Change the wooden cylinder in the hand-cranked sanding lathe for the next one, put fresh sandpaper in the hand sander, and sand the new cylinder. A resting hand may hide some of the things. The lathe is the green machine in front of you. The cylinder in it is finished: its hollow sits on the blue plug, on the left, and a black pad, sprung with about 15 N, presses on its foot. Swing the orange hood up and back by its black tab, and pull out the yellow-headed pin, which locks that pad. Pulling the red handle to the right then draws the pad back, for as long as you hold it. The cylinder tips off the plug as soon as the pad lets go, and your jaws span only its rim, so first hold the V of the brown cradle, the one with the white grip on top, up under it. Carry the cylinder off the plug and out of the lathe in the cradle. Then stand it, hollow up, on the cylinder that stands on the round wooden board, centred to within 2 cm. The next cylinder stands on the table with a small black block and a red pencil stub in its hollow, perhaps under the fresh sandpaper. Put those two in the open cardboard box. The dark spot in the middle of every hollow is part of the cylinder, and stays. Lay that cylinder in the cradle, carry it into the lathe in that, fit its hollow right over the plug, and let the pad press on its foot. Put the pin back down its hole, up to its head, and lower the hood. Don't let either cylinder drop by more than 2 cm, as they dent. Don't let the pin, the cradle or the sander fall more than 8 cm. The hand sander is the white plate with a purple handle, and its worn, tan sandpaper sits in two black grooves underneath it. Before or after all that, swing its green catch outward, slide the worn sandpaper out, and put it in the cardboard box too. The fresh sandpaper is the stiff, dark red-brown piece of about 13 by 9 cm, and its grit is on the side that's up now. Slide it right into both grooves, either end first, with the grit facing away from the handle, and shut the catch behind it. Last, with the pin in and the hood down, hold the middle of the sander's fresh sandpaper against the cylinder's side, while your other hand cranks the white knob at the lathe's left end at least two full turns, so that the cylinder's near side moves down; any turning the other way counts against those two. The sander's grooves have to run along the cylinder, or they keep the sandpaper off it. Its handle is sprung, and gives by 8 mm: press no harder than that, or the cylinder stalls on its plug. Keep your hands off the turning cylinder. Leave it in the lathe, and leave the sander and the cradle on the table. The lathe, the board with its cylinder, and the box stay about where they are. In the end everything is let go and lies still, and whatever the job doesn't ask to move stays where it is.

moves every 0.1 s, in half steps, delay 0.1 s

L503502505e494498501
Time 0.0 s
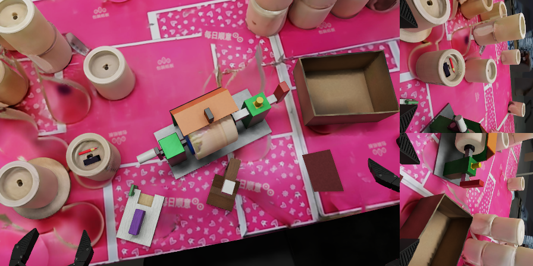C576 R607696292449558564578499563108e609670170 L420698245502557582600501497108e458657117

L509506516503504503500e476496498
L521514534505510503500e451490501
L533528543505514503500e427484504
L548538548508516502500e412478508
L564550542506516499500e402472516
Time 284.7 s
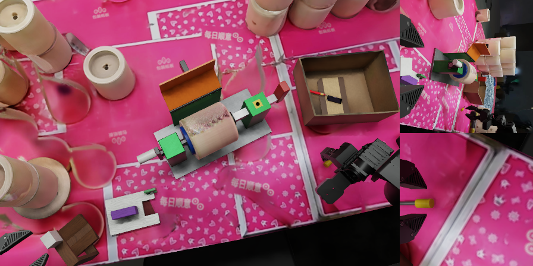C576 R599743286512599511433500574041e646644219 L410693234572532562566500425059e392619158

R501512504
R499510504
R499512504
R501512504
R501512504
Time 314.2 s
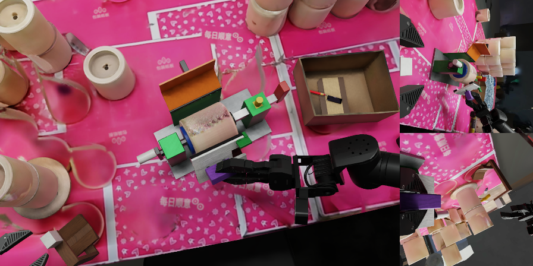C576 R510710276403524505481413546024e634642254 L410693234572532562566500425060e392619158

R505500505506500501490
R505502505504498499490
R505502505504498499490
R504500507506500501490
R504500507506500501490
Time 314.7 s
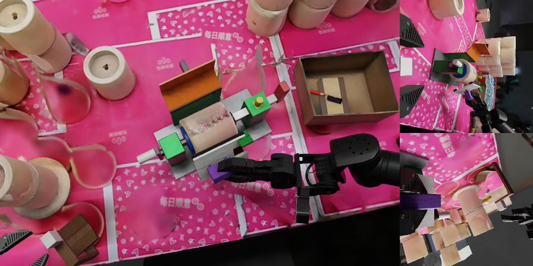C576 R512711277403524505480412543024e634642254 L410693234572532562566500425060e392619158

R505502505506500501490
R506502508506500501490
R506502508504500499490
R505500505504500499490
hold
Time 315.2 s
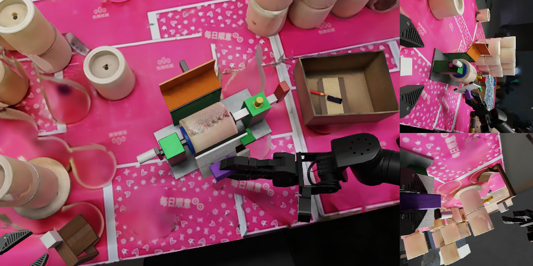C576 R513712278403524506480410538024e634641253 L410693234572532562566500425060e392619158

R498496501
R498496501
R498496501
R498496501
R498496501
R498496501
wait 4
L509496512500502502500
L518494527499504504500
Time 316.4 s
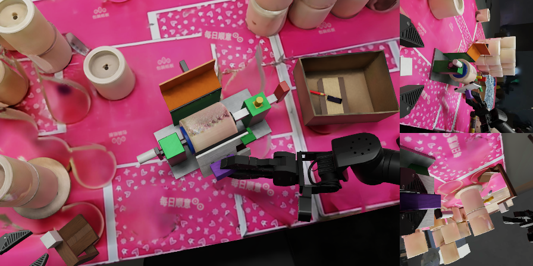C576 R513711278403524506480410538024e635641253 L410694234572533562565499424060e392618158

L528486548499506506500
L535482560498508508500
L538478564501510506500
L538478564501510506500
L540480565498510508500
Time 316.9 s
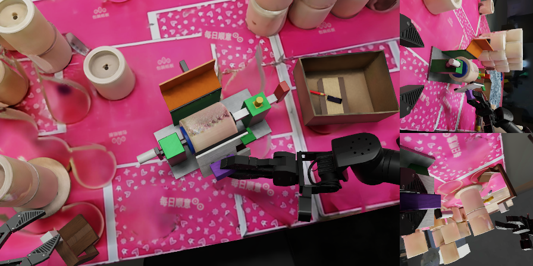C576 R513711278403524506480410538024e635641253 L418691247573539556560501420060e392616158

L542478565500510508500
L530482546501506504500
L531484544499506504500
L535488553499508506500
L544478566501512506500
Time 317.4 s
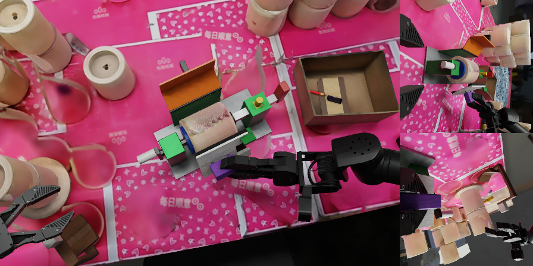C576 R513711278403524506480410538024e635641253 L426689259574544551555502417060e391617161

L528484546501508504500
L531484544501508504505
L535490551496508507505
L545480564499510506500
L531482544501506504500
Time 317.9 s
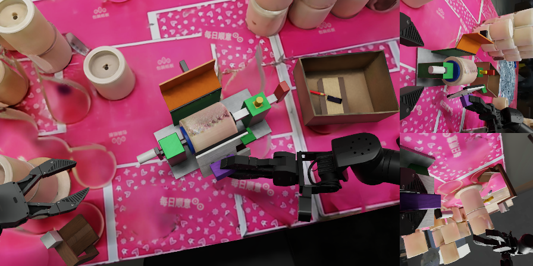C576 R513711278403524506480410538024e635641253 L435686273575550543548503413064e389622169

L531486542501506504500
L537490552499506506500
L547486562499508506500
L529488542499504504500
L529490542499502504500
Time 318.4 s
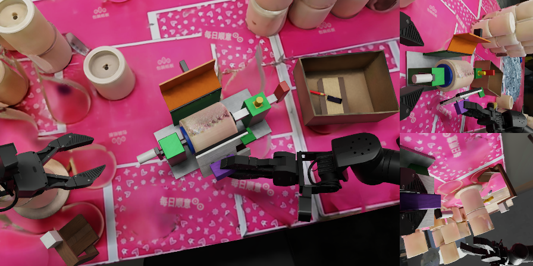C576 R513711278403524506480410538024e635641253 L444684285575554539544503410064e388628180

L537494552497502505500
L549490561499506506500
L529490544
L529492542500502502500
L535498551497500505500
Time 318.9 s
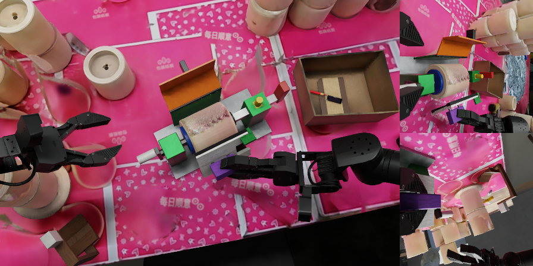C576 R513711278403524506480410538024e635641253 L451683295574557536542503409064e389632191

L550496559
L532494540501500502500
L532500540499500504500
L538502550497498505500
L552498557497500503500
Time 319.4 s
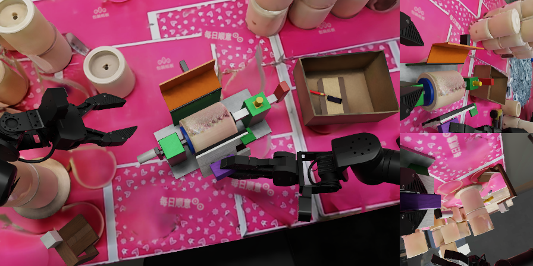C576 R513711278403524506480410538024e635641253 L462683308571561534542502409064e392636205

L532500538
L534502539497500503500
L538508548497498505500
L553502555497498505500
L530504538
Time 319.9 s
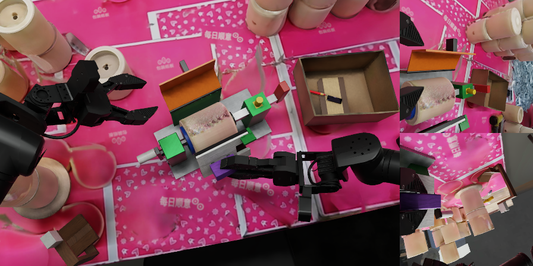C576 R513711278403524506480410538024e635641253 L473684320568565533543501410064e399638219

L532502538
L538506550497498503500
L553506555497500505500
L532502538
L527504533497498503500
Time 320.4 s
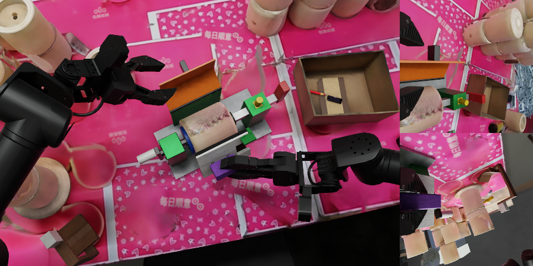C576 R513711278403524506480410538024e635641253 L483685330567567532543501410064e408638232

L526506537497496503500
L535502535497500503500
L520504529
L517502523
L514502518
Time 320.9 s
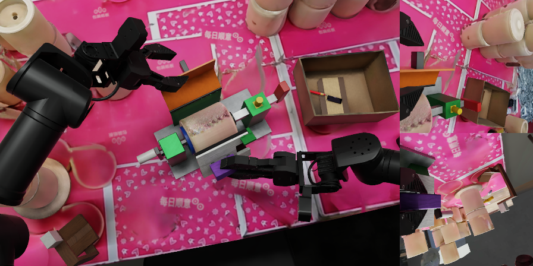C576 R513711278403524506480410538024e635641253 L488686338565569532544500410064e415637239

L513502513500498502500
L511500513
L510500511
L508502508
L508502508
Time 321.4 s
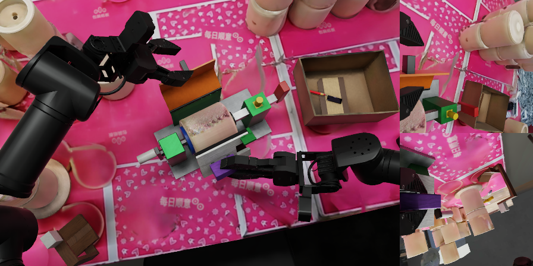C576 R513711278403524506480410538024e635641253 L491686341564570532545500411064e419636242

L508500508498502501500
L509500506
L505500505
hold
hold
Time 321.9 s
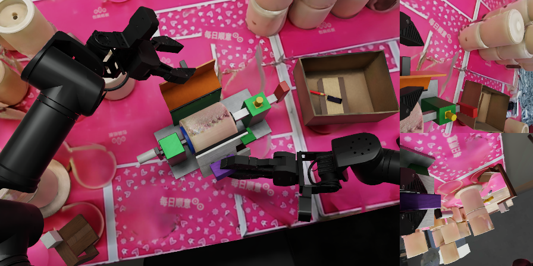C576 R513711278403524506480410538024e635641253 L492686342564571531545500411064e421636244

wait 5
L500502500503500497500
L500504498504500493500
L499518496505498487500
L501526494508498483500
L501540488505500489500
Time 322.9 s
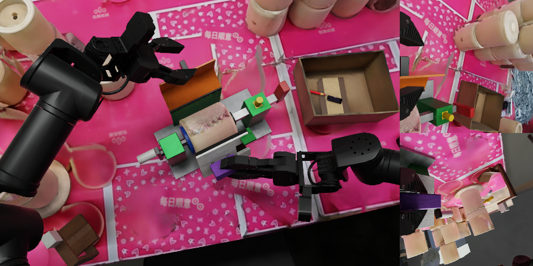C576 R513711278403524506480410538024e635641253 L493688342568565534545500410064e419639242

L503544486501500494500
L511518478
L512498468
L519476463
L522472460
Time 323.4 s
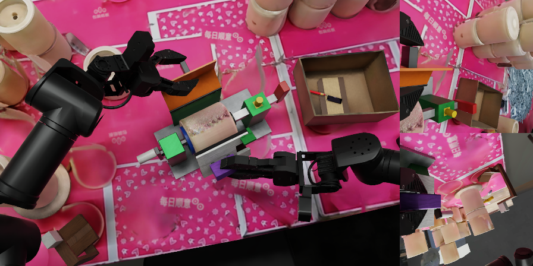C576 R513711278403524506480410538024e635641253 L494692337570562536545500411064e416644237

L523474456
L525476453
L526480451
L526484451
L526490449
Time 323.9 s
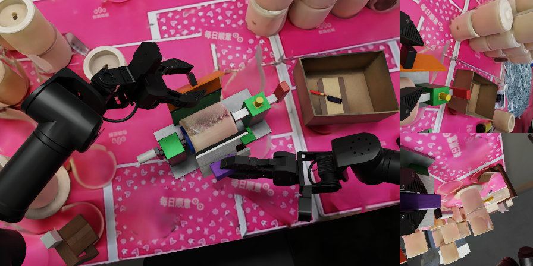C576 R513711278403524506480410538024e635641253 L500685326570562536545500411065e410643232

L526494449
L526500449
L526506449
L527510447
L525514446
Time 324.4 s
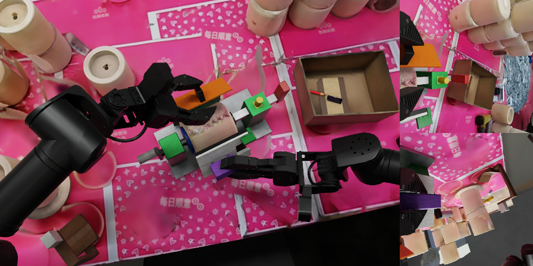C576 R513711278403524506480410538024e635641253 L506685315570562536545501411065e407644228

L524520450
L522524452
L521528456
L518532457
L514526468
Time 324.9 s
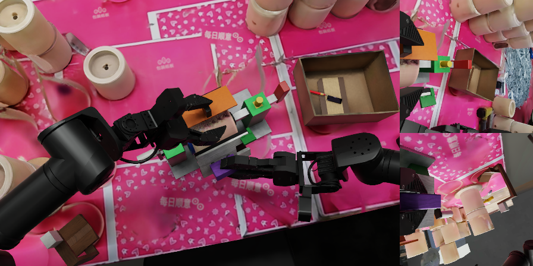C576 R513711278403524506480410538024e635641253 L511690305570561536545501411065e405647224

L507520477
L503510488
L500506492
L494500499
L491492504
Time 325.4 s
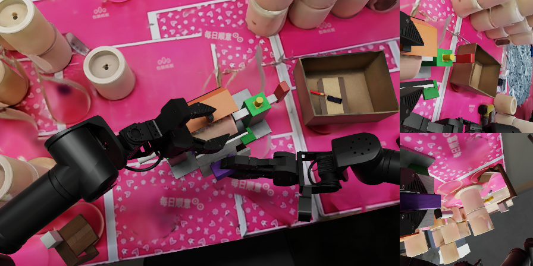C576 R513711278403524506480410538024e635641253 L513691302571561535544500410065e405647223

L479468510
L472444514
L473444512
L481456504
L490480498
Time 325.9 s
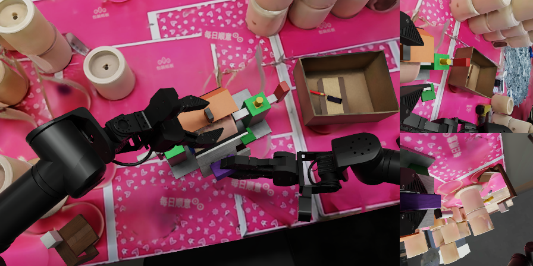C576 R513711278403524506480410538024e635641253 L508682304570562535545499411065e403644223

L496490501
L498498500
hold
L487506495
L476512490
L457524482498498501493
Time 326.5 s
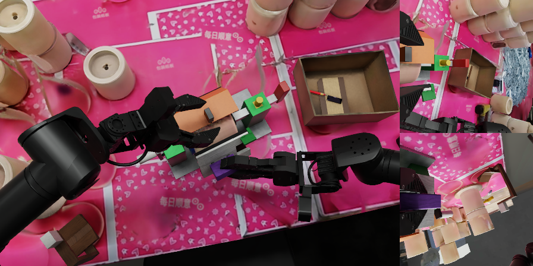C576 R513711278403524506480410538024e635641253 L505682303570562535545500411065e401642220

L444532475498498501493
L444532477498498501494
L446534475495498503491
L444534475495498503493
L440536474497498505495
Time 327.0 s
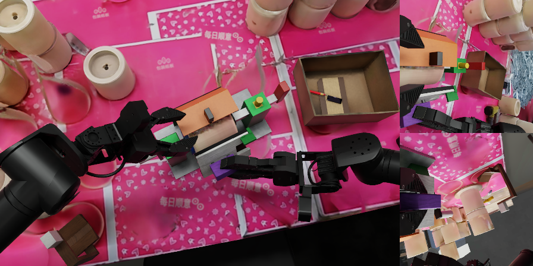C576 R513711278403524506480410538024e635641253 L491689298568564535546499411054e395641209

L441536472494498507493
L441536470492500506494
L444534475492500506500
L442534476490500508495
L442534474489502510500
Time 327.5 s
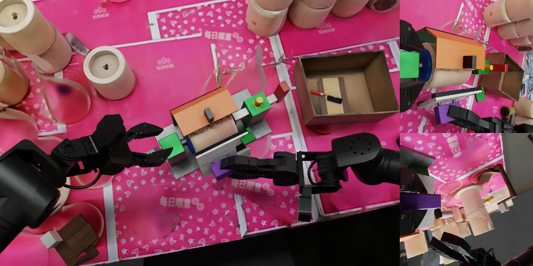C576 R513711278403524506480410538024e635641253 L477697292565569531546497411047e392638201

L443530479491500510500
L453526481491500510500
L462522485491502510500
L470516487492502506500
L476512490495500505500
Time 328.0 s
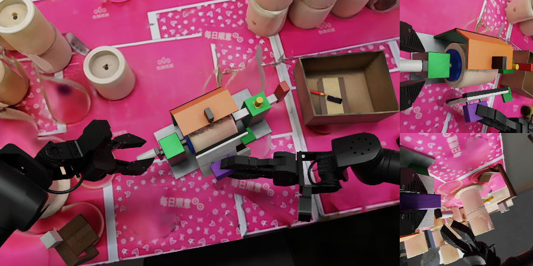C576 R513711278403524506480410538024e635641253 L466703287559577524545494411045e391636198

L477512493495500505500
L483510494495500505500
L490506498
L495504497
L493506494498502501500
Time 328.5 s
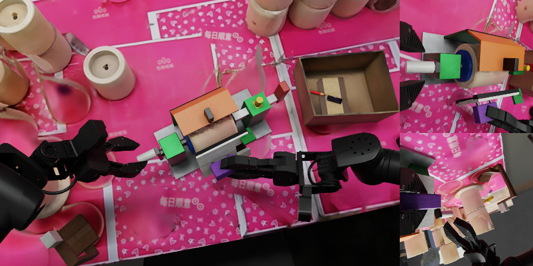C576 R513711278403524506480410538024e635641253 L462705285557580522545492411045e390635198

L489506493
L488506497497500503500
L488506497
L492504498
L497502497
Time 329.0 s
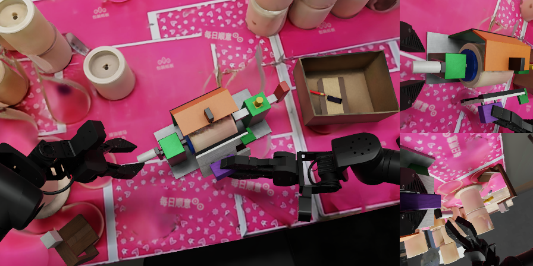C576 R513711278403524506480410538024e635641253 L460706284555581520544491411045e390635198

hold
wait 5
L504504501
L506506501
L512516503
L515522506
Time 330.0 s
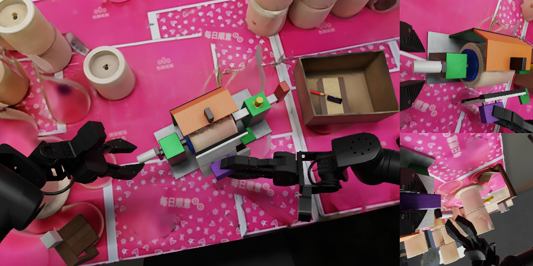C576 R513711278403524506480410538024e635641253 L460707284555581520545491411045e390636198

L511518505
L509514504500500502493
L509514506500500502493
L511516505498500500494
L507514504
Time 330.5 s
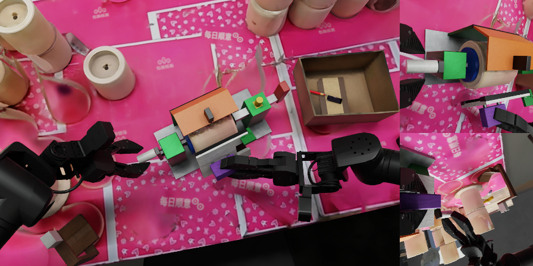C576 R513711278403524506480410538024e635641253 L463712285555581519544491411038e391638200

L507510504
L505506503
L505508503
L505510503
L507510504
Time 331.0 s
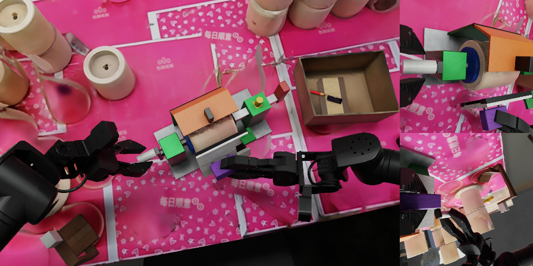C576 R513711278403524506480410538024e635641253 L464714286555581519545491411038e392639201

L505506503
L501502502502500500462
L500500502502500500462
L500500500500500500472
L500502500500500500478
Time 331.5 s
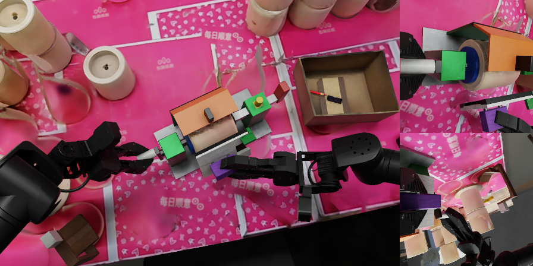C576 R513711278403524506480410538024e634641254 L465715286555581519545491411022e392640202

L500502500500500500478
L500500500500500500478
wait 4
R500502502
R497502505
R496502509
R495502511
R497502514
R495502511
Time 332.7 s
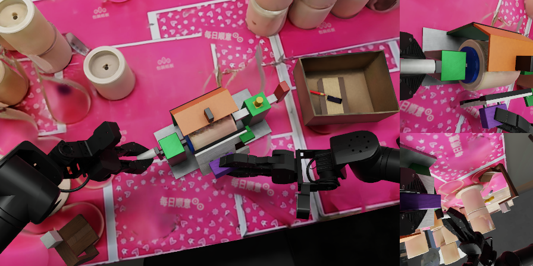C576 R513712280403524506480410538024e634642254 L465715286555581519545491411023e392640202

R495502511
R496502509
R498502510
R496502507
R496502507
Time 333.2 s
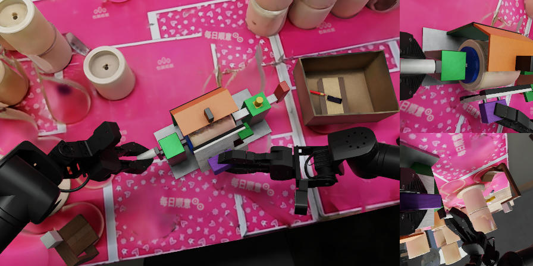C576 R512713282403524506480410538024e632643256 L465715286555581519545491411023e392640202

R496502507
R496502509
R496502509
R497500505
R499502506
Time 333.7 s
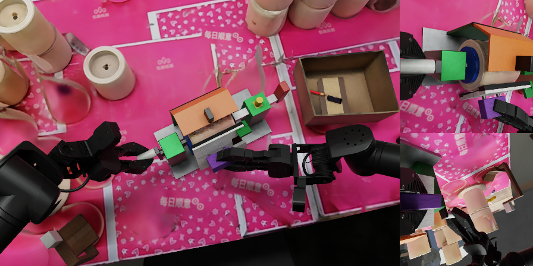C576 R511713284403524506480410538024e631644257 L465715286555581519545491411023e392640202

R496502507
R496502507
R497500505
R499500506
R499500506
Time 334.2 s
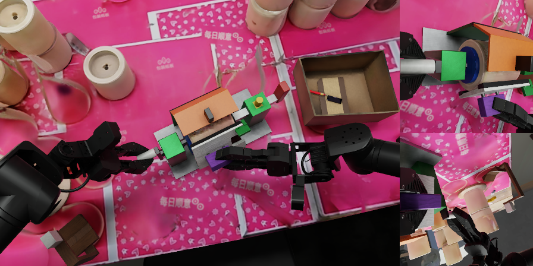C576 R510714285403524506480410538024e630645257 L465715286555581519545491411023e392640202

R499500506
R499500504
R499500504
R499500504
R501500504
R501500504
R501500504
R501500504
R501500504
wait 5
R499500504
hold
hold
hold
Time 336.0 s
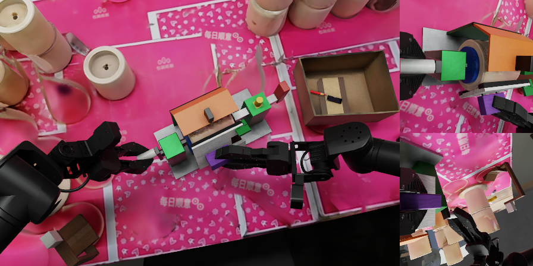C576 R510714286403524506480410538024e630645257 L465715286555581519545491411023e392639202

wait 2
L503502495
L504504491
L511506480
L515510471
L519516463
L523524456
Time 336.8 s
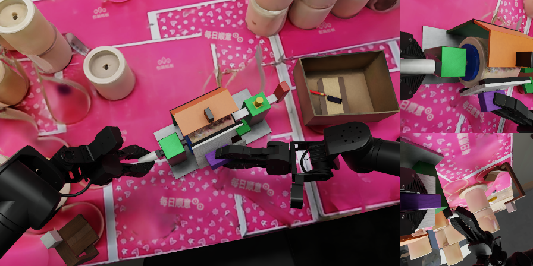C576 R510714286403524506480410538024e630645257 L466715284554581521545493411023e392639200

L523538456
L520546459
L512552474
L508554485
L500556498
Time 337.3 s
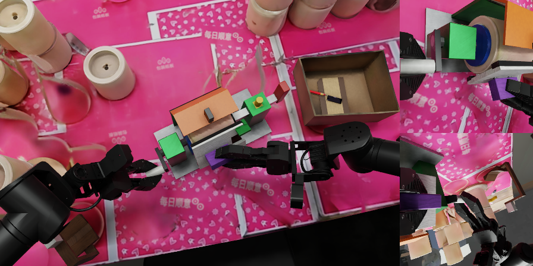C576 R510714286403524506480410538024e630645257 L470726276555581520545492411022e392642198

L496554509
L488548524
L482540535
L477528544
L474518549
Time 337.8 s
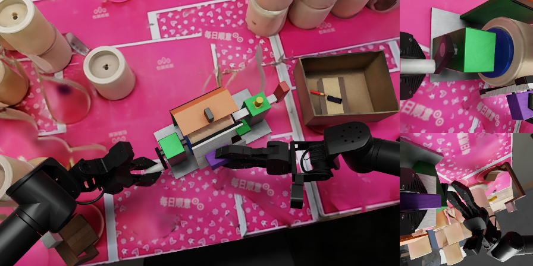C576 R510714286403524506480410538024e630645257 L467736281555581519544491411022e395647202

L473502553
L470490557
L473474553
L473462555
L477448546
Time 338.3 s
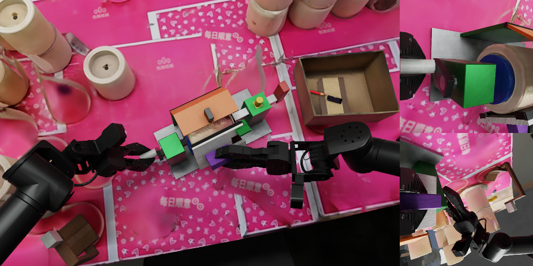C576 R510714286403524506480410538024e630645257 L462735292555581518544490411022e397648208

L484440535
L492436519
L499438504
L507442487
L512448476
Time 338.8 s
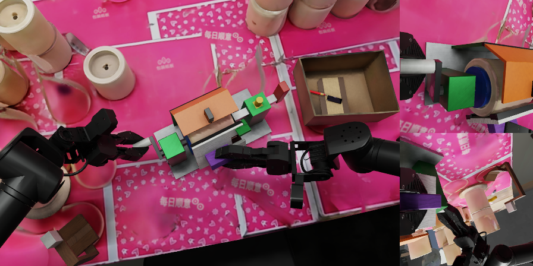C576 R510714286403524506480410538024e630645257 L460723295555582519545491411022e396643208

L519458463
L523470456
L526484449
L527496445
L530514443
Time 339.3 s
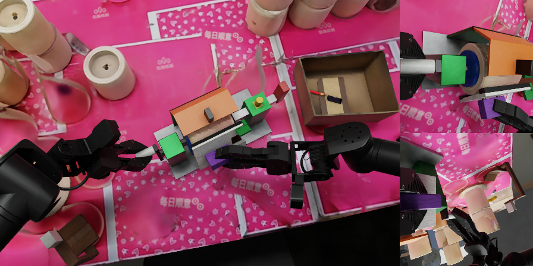C576 R510714286403524506480410538024e630645257 L465715285554581521545492411022e392639201

L527526445
L523540452
L522550458
L511552478
L507554487
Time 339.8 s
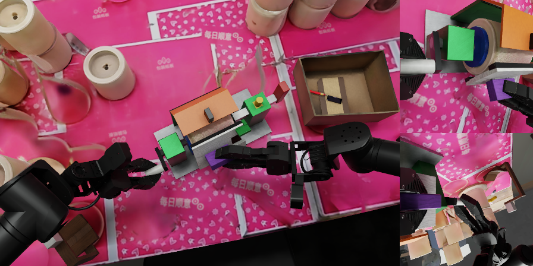C576 R510714286403524506480410538024e630645257 L470724276555581520545492411022e392641198

L500556502
L493554513
L488544526
L482538535
L477524546
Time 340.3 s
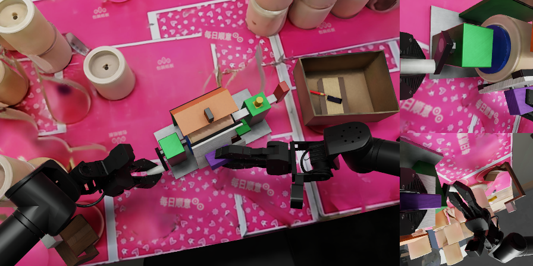C576 R510714286403524506480410538024e630645257 L468735279555581519544491411022e394646201

L473516553
L473498555
L472486557
L473472553
L474460551
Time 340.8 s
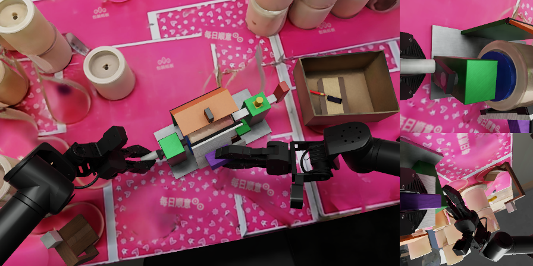C576 R510714286403524506480410538024e630645257 L463736290555581517544489411022e397648207

L479446544
L484440533
L494438515
L500436502
L508442485
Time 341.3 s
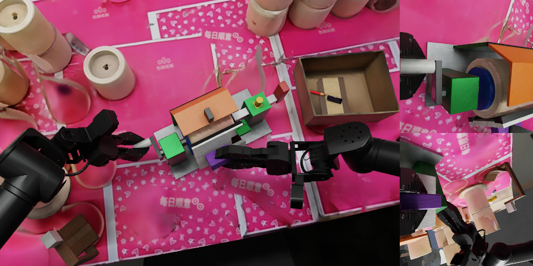C576 R510714286403524506480410538024e630645257 L460724296555582519545491411022e396644209

L514448475
L521460462
L523472454
L527488447
L530500443
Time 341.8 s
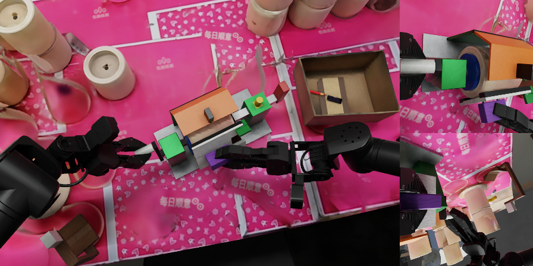C576 R510714286403524506480410538024e630645257 L464715288554581520545492411022e393639203

L529516445
L530528443
L523542456
L519552461
L511552480
